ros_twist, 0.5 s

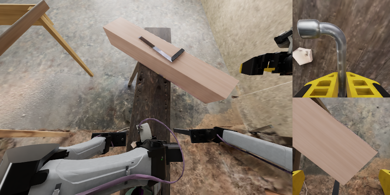R 276 -356 303, 47 -1 -89, 1 -100 1, 94. L -14 79 59, 0 7 -100, 27 -96 -7, 9. Camera 78 91 565, 32 -4 -95, -3 -100 3

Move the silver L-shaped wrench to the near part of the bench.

right_twist: {linear: {x: 0.000, y: 0.000, z: 0.000}, angular: {x: 0.00, y: 0.00, z: 0.00}}
right_gripper: {position: 0.094}
left_twist: {linear: {x: -0.008, y: 0.002, z: -0.077}, angular: {x: -0.01, y: 0.00, z: -0.02}}
left_gripper: {position: 0.002}
